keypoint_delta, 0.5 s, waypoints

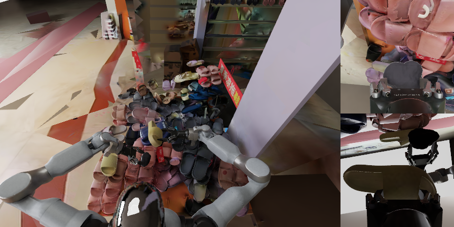R -54 786 588, -100 1 -5, 5 -17 -98, 77. L -136 910 489, 74 67 2, -9 7 99, 71. Camera 1274, 2 71 70, 100 -3 0

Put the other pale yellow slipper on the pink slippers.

R489495491505531467503544520 L525536500449541467430554518
